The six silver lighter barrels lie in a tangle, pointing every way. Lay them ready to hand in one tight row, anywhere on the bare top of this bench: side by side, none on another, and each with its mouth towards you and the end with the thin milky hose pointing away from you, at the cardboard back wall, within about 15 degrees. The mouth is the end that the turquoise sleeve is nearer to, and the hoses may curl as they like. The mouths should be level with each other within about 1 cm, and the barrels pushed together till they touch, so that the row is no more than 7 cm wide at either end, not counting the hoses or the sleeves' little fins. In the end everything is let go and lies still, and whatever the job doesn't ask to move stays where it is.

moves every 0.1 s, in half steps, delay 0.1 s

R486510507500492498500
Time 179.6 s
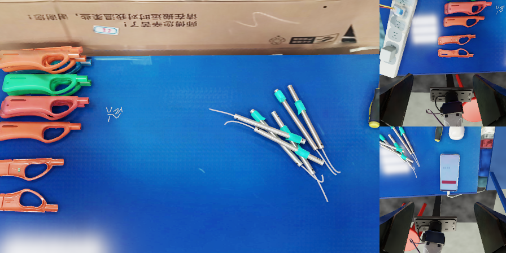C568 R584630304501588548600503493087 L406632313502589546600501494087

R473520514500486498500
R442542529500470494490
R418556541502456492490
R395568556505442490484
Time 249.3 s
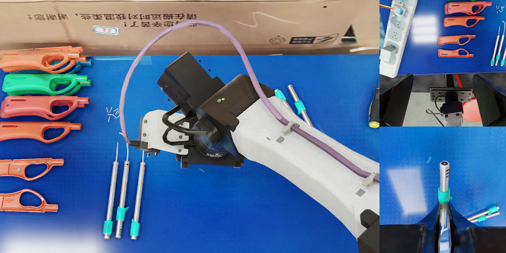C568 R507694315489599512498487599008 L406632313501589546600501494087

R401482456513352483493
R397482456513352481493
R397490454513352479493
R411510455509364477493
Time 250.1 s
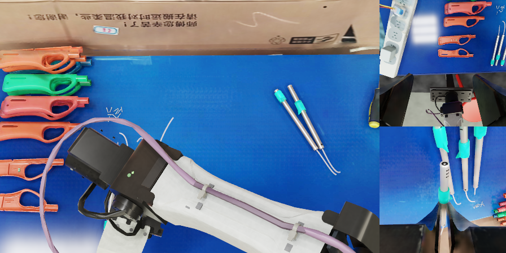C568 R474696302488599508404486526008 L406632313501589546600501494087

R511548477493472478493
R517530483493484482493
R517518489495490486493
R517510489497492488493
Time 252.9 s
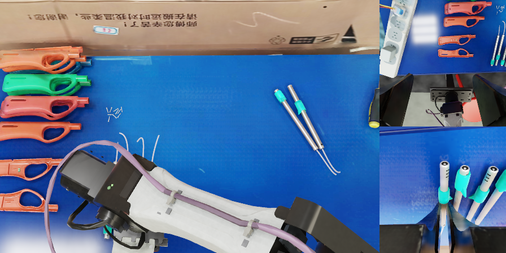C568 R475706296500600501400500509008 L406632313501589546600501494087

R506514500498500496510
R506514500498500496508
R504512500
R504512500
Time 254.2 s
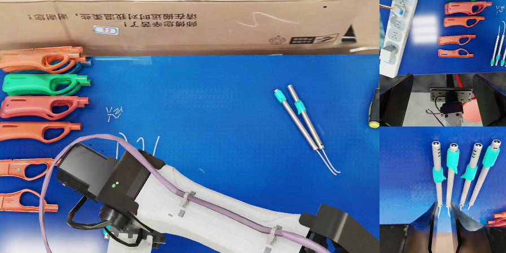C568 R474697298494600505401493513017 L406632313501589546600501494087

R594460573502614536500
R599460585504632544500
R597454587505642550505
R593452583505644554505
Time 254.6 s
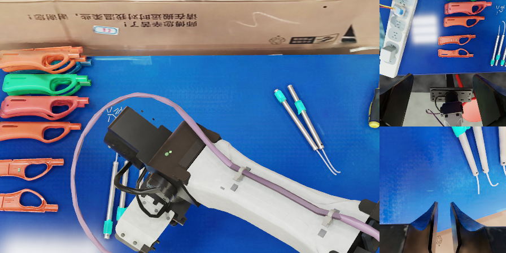C568 R493694308490599510422486561018 L406632313501589546600501494087

R589452583505644558506
R589454583506644562500
R589456581506642564500
R587456579508640566500
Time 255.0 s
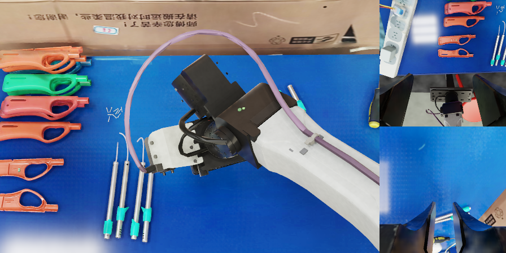C568 R514690321485596522485476596024 L406632313501589546600501494087

R583454581510636570500
R581452582512634571500
R571452578514620567505
R558452573516608563505
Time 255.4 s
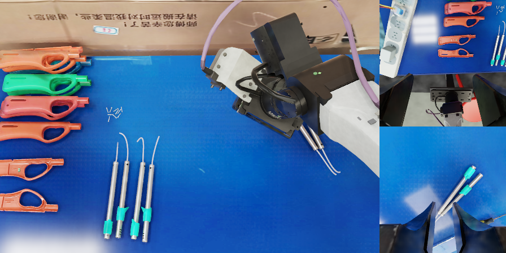C568 R534688332483592535555480581025 L406632313501589546600501494087

R531476556513580551500
R514496543510558539500
R496510530508534530500
R487524521503518522500
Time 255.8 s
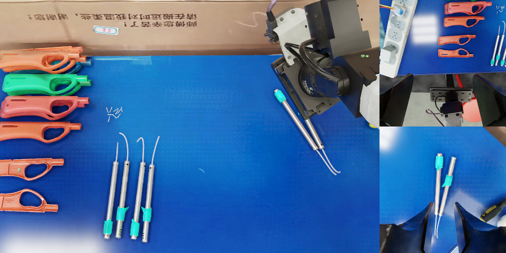C568 R544688337485589542586490551028 L406632313501589546600501494087

R485522517503510516500
R487514517505506514500
R487502517509504514500
R487496519511504513500
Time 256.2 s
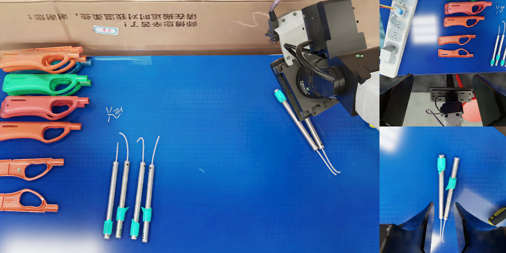C568 R543691337485590540588494547028 L406632313501589546600501494087

R489496519511504513500
R489496519511502513500
R489496519511502511500
R489496519511502511500
R489496519511502511500
R489496519511502511500
R489496519511502511500
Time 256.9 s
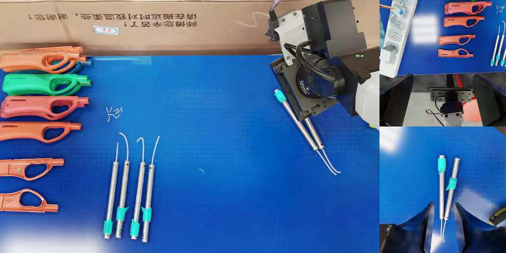C568 R543691337484590540588494547028 L406632313501589546600501494087

R491496517511502511500
R493492516509502510500
R497490516508502506500
R497486514508502504500
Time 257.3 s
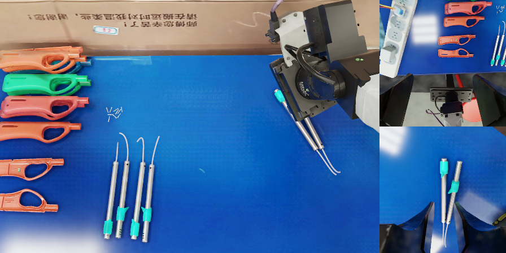C568 R542692337482589541588497547028 L406632313501589546600501494087

R497488512506502504500
R497488512506502504500
R499488512506502504500
R499488512506500504500
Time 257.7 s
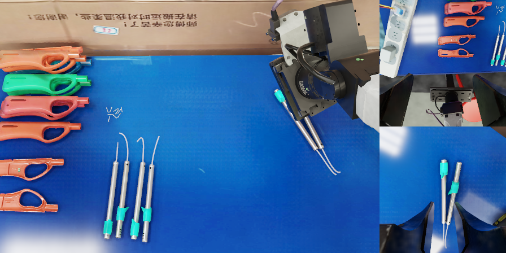C568 R542692338481589542589497546028 L406632313501589546600501494087

R499488512506500504500
R499488512506500502500
R499488512506500502500
R499488512506500502500
R499488512506500502500
R499488512506500502500
R498492506504500500493
R500496500500500500493
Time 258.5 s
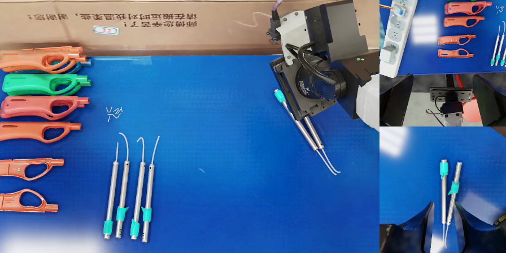C568 R542692338481589542589497546028 L406632313501589546600501494087

R502510498496500498495
R502524496492500498500
R503548490486500497500
R503568486480500495500
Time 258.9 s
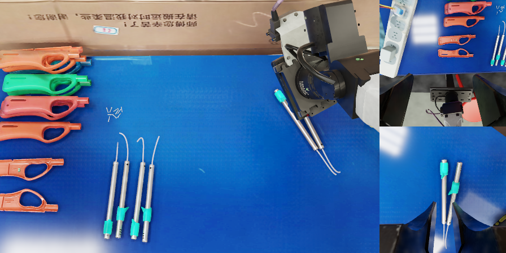C568 R542694337481589541589498546022 L406632313501589546600501494087

R505568484480500495500
R505562484482500495500
R503540488488500497500
R502528492492500496500
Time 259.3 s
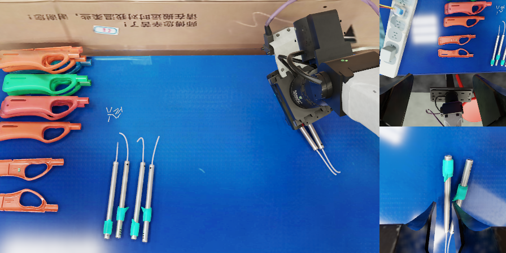C568 R543704335484593532589500546022 L406632313501589546600501494087

R502516494
R502512496
R502508496
R502508496
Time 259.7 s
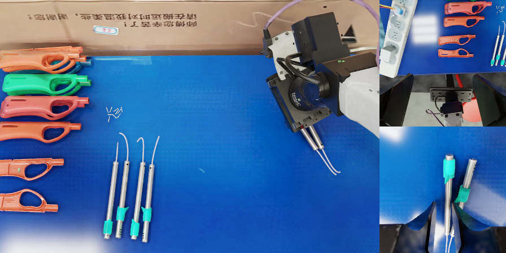C568 R543705335484594530589500546022 L406632313501589546600501494087

R502508496
R502508496
R502508496
R502508496
R502506498
R502504498
R502504498
R502506498498500498493
R502506498498500498493
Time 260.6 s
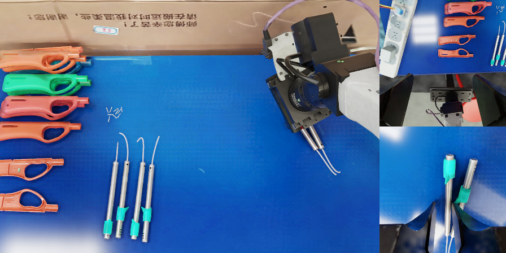C568 R543706334484594530589500546021 L406632313501589546600501494087

R502508496496500500492
R500508496
R500508496496500500495
R498508494
